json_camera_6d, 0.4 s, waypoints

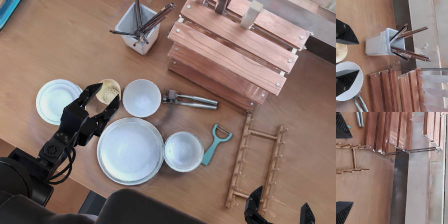R 272 189 991, 30 -66 69, 93 35 -7, 103. L -158 -48 1095, 43 -62 65, 82 57 0, 47. Camera 1275, 0 -16 -99
{"right": {"position": [0.272, 0.189, 0.991], "rotation": [0.197, -0.661, -0.724, 0.934, 0.352, -0.068], "gripper": 0.103}, "left": {"position": [-0.158, -0.048, 1.095], "rotation": [0.371, -0.536, -0.758, 0.822, 0.570, -0.001], "gripper": 0.047}}

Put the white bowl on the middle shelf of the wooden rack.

{"right": {"position": [0.272, 0.189, 0.991], "rotation": [0.197, -0.661, -0.724, 0.934, 0.352, -0.068], "gripper": 0.103}, "left": {"position": [-0.039, -0.008, 1.186], "rotation": [0.337, -0.491, -0.803, 0.910, 0.390, 0.144], "gripper": 0.046}}
